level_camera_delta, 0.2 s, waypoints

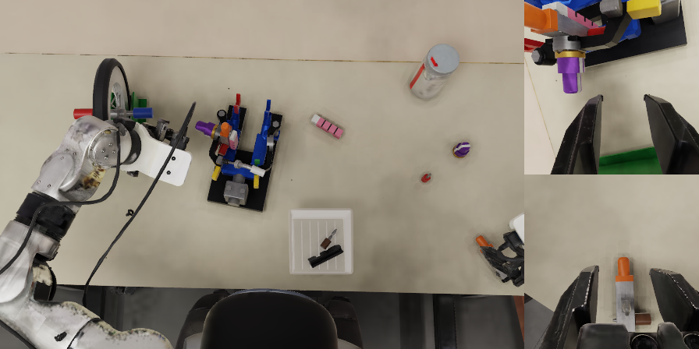R 355 875 112, -30 83 47, 86 3 50, 37. L -124 838 248, 50 84 20, -34 41 -85, 28. Camera 938, 0 97 25, 100 0 0

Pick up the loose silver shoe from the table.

R516507479498501496501 L500500500500500500501
